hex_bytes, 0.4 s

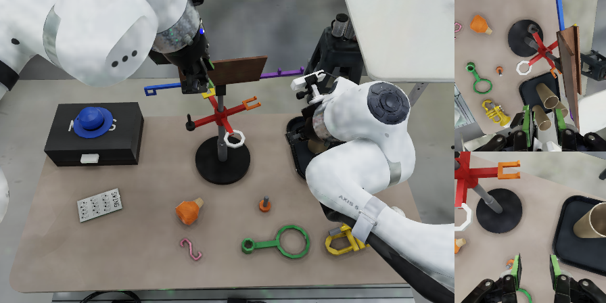R 174 691 491, -20 87 45, 92 0 40, 42. L -42 465 469, 23 91 34, 4 -35 94, 32. Camera 982, -1 84 54, 100 1 0

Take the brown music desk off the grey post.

80080080080080080084578898F87375C86569BA1C
